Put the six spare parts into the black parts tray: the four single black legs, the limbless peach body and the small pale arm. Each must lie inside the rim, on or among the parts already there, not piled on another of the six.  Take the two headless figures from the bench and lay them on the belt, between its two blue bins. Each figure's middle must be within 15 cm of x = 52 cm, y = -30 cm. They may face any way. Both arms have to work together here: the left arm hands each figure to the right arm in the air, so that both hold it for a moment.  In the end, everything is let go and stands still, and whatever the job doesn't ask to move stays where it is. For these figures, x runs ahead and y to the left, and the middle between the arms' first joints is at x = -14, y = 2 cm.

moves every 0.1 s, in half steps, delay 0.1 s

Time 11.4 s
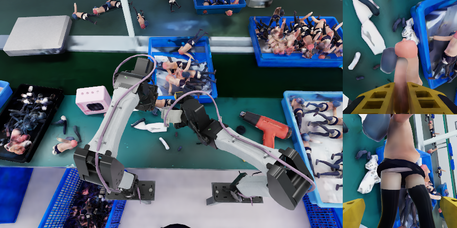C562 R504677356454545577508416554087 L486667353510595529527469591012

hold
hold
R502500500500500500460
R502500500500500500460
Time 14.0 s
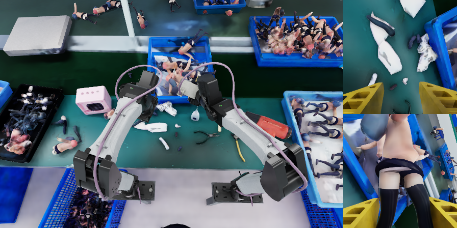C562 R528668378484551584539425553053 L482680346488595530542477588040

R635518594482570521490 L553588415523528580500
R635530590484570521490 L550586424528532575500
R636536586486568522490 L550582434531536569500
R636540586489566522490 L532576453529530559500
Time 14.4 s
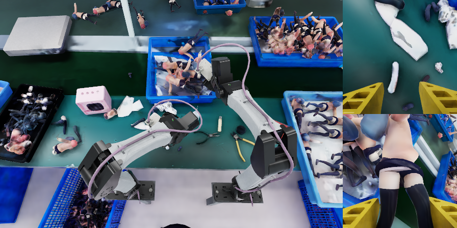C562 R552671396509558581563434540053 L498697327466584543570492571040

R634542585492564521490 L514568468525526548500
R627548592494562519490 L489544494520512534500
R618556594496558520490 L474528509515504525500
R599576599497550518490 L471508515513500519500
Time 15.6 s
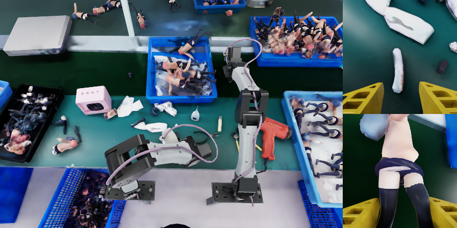C562 R591711436539570559587451500053 L501711321456568558580501560040

R500530510506506499490 L490500498498502508500
R501524506504506499490 L494500499
R502526502
R502526500
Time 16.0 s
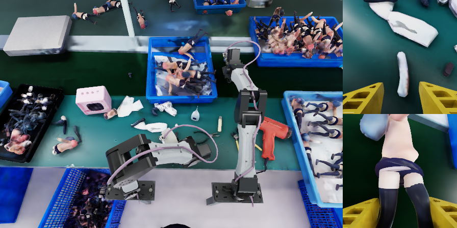C562 R591713438539569561588452499053 L500711321453566558580505559040

R500526498
R500526498
R500526498
R503522496
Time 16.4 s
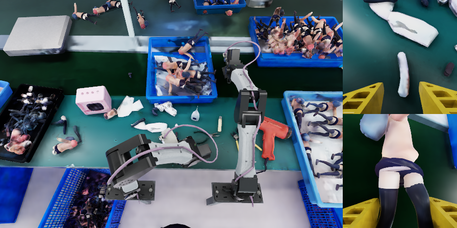C562 R592714438540568561587451497053 L500711321453566558580505559040

R503516496
R500504500
R500496502
R497494504
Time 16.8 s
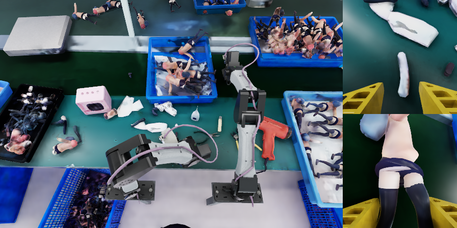C562 R592717437541569559587451496053 L500711321453566558580505559040

R497494504
R498496502
R498496502
R498496502
R498496502
R498496502
R498496502
R498496502
R498496502
R498496502
R498496502
R498496502
R500496502
R500496502
hold
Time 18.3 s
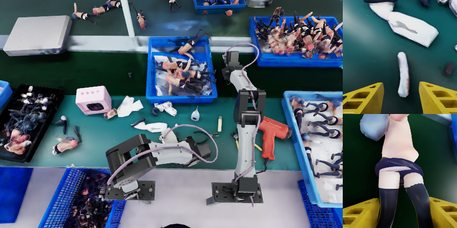C562 R592717437541569560587451496053 L500711321453566558580505559040

hold
hold
hold
hold
R500502498498500500516 L506510509501500496500
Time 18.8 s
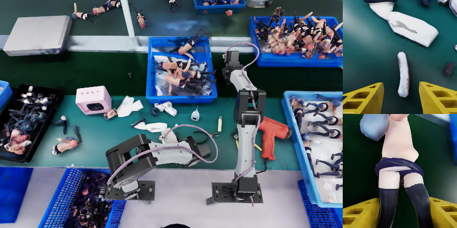C562 R592716438541568560587451496053 L500711321453566558580505559040

R500502498498500500516 L511518518501500494500
R500502498498500500515 L506530524
R499508494 L500540522
R500512492 L494546519
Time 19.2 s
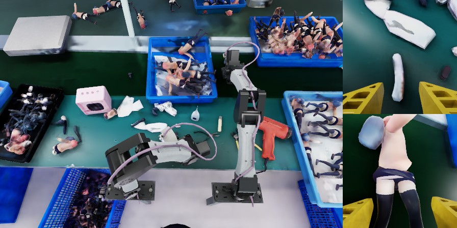C562 R592715438542568561587451495067 L500713324455568558580501560040

R500512492 L493546517499502504500
R500512492 L495540515
R500512492 L495534513
R500512492 L496528511501502504500
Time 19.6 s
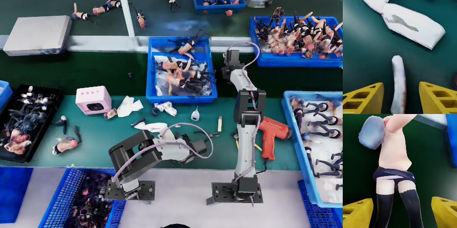C562 R592715438542568561587451495068 L498719326454568557579502561040

R499512494 L494524509501502506500
R499512494 L495520507501502506500
R501510496 L493516505501502506500
R501508496 L495510503501502506500
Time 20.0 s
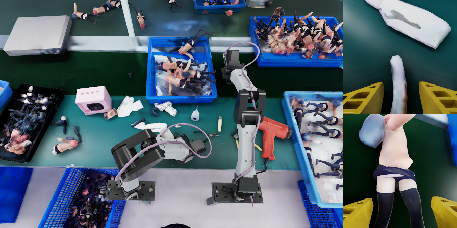C562 R592715438541568560587451496068 L497722327454568557579503561040

R500506498 L495510503
R500504498 L495510503
L495510503
L495510503
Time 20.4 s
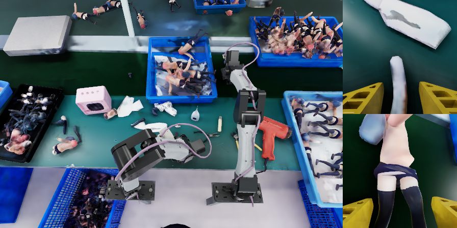C562 R592716437542569560587451496068 L497722327454568557580503560040

L496510501
L496510499
L498510498
L498510498
